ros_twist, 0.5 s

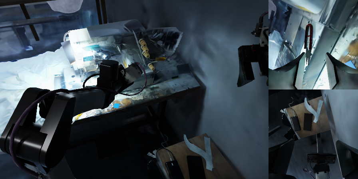R 284 -252 306, 49 0 -87, 2 -100 2, 87. L 470 201 143, 88 -23 -41, -47 -57 -67, 41. Camera -105 122 664, 70 0 -71, 0 -100 0

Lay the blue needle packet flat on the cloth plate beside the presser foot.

right_twist: {linear: {x: 0.000, y: 0.000, z: 0.000}, angular: {x: 0.00, y: 0.00, z: 0.00}}
right_gripper: {position: 0.087}
left_twist: {linear: {x: -0.058, y: 0.011, z: -0.068}, angular: {x: -0.58, y: 0.16, z: 0.38}}
left_gripper: {position: 0.046}
